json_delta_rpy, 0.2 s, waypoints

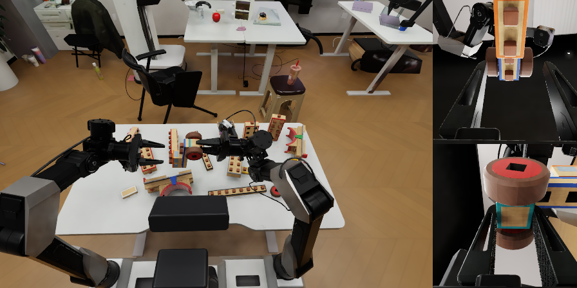R 286 -22 330, -6 98 18, 4 18 -98, 31. L 287 104 295, 5 -97 -23, 100 4 6, 53. Camera -86 -54 804, 62 -4 -78, -4 -100 1

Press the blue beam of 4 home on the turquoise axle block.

{"right": {"position": {"x": -1.9, "y": -3.9, "z": 11.7}, "rotation": {"roll": 1.0, "pitch": -1.0, "yaw": 0.0}, "grip": 0.00}, "left": {"position": {"x": -2.6, "y": 3.8, "z": -5.1}, "rotation": {"roll": -0.9, "pitch": -0.5, "yaw": -0.1}, "grip": 0.57}}
